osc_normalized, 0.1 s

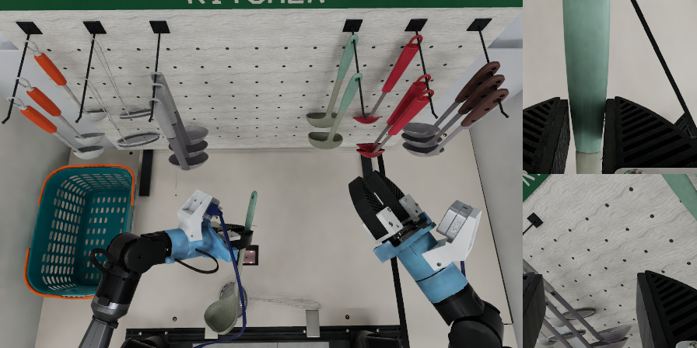R 300 -169 521, 87 50 -1, 38 -67 -64, 46. L 261 31 292, 21 -74 -64, -46 -65 60, 17. Camera 148 4 1021, 32 -2 -95, -2 -100 1

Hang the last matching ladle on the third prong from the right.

[-0.024, 0.028, 0.008, 0.046, 0.019, 0.041, 0.02, -0.014, -0.035, 0.082, -0.068, 0.004, 0.006, 1.00]
